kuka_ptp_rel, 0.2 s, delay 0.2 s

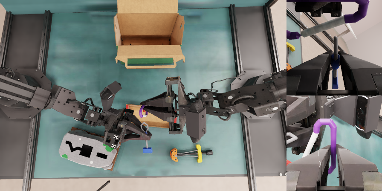R joints 17 -5 42 39 -27 -60, -75 -8 214, 1 96 -27, 87 12 47, 5. L joints -18 12 43 2 -57 -58, -155 -8 186, -32 -95 4, -50 21 84, 7. Camera -137 12 681, 19 -2 -98, 0 -100 2

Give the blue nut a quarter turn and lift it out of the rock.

R: GRIP(0.0)
L: PTP_REL {A1 1.10, A2 1.03, A3 0.42, A4 1.34, A5 -1.35, A6 -0.74}
L: GRIP(0.0)
